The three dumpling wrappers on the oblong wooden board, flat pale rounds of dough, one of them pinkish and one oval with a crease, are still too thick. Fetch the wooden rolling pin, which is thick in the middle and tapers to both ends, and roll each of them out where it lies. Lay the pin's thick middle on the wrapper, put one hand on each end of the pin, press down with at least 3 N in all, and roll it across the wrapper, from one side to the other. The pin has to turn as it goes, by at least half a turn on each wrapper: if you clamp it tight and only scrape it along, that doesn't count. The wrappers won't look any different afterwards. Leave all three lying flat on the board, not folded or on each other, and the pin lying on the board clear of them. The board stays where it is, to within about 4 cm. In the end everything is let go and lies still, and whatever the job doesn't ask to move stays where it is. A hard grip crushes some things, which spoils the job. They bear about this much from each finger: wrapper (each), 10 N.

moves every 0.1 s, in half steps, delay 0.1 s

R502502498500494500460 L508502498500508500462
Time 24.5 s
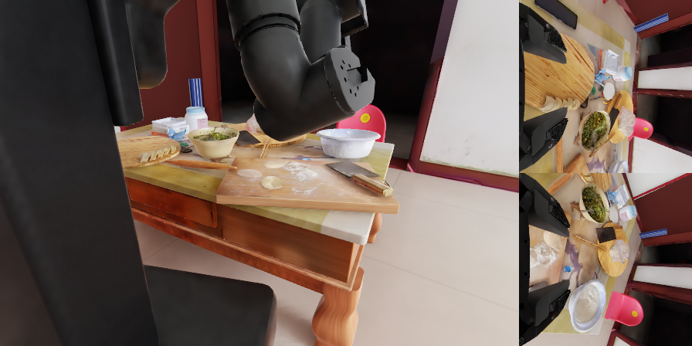C523 R536528459491557582599501511082e516516339 L376532488537560571590498456083e362520371

R506506496498488498460 L516504497500514502462
R514512491496480496460 L526512495500524504466
R515514489496474496460 L538516492500534504479
R521518487496474496475 L540522492498536506494e442478501
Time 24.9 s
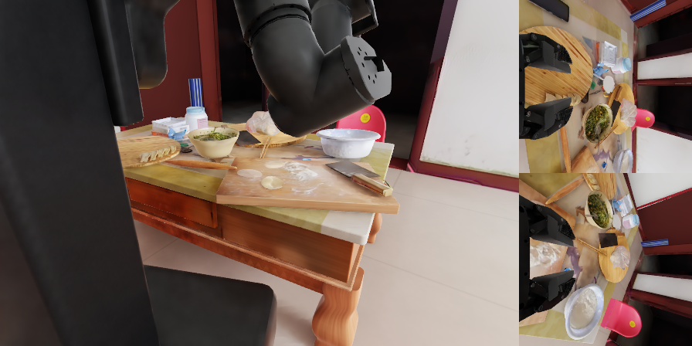C523 R536529459482558580597500523044e521513337 L380533487545560566583500444048e358519371

R521520487496474496486 L540522492498536506500e440476507
R521522487496472496494 L537522490500536506500
R519522487496472498500 L537524490500536504500
R521522487496474498500 L539528490498536504500
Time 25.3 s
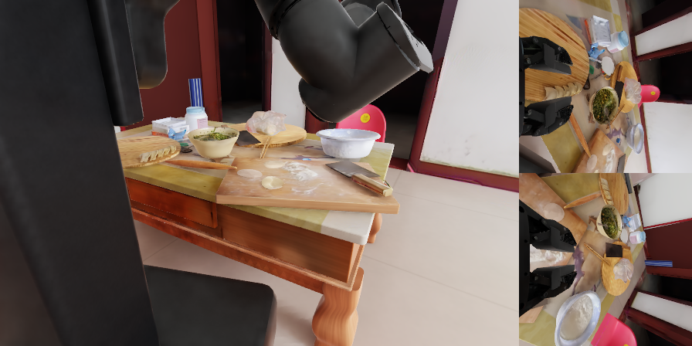C523 R538532457467560573590498543025e530506335 L388537486559561553565503424045e348515373

R521520487496474496500 L540528492498536506500
R519520487496472496500 L542526492500536506500
R517522487494472496500 L542526492500536504500
R517524487494474496500 L540530492500536504500
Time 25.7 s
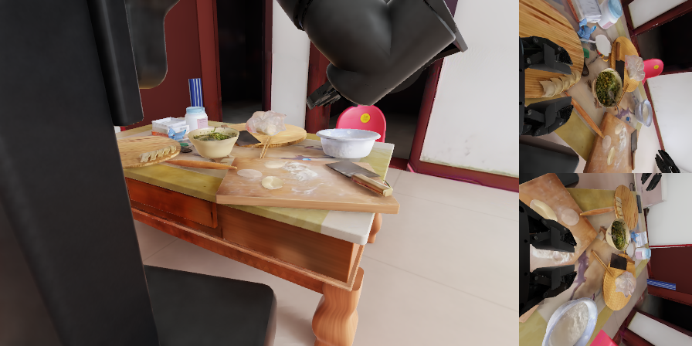C523 R542535454454562563579497561025e539501336 L396542484568564536543505410045e341512379

R518520491496472496500 L540530494500536506500
R518522491496472498500 L540532494500536506500
R518522491498472498500 L540532494500536504500
R517524489496472496500 L540534492500536504500
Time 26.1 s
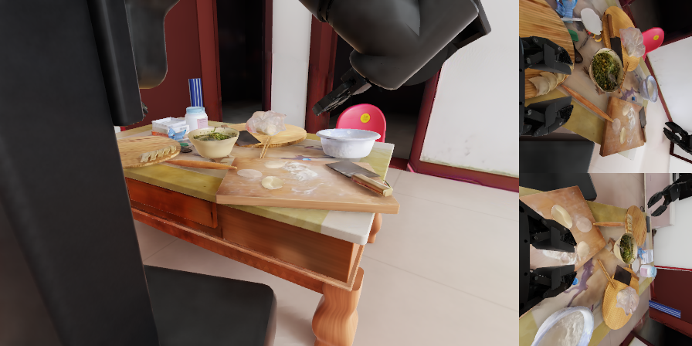C523 R544539452443565551565497576025e546497341 L404548482573566518519506402045e337510388

R517522489496472496500 L540536494500536504500
R518522491496472496500 L540538494500536506500
R518524491496474498500 L538538494500536506500
R518524491496474498500 L540538494500536506500
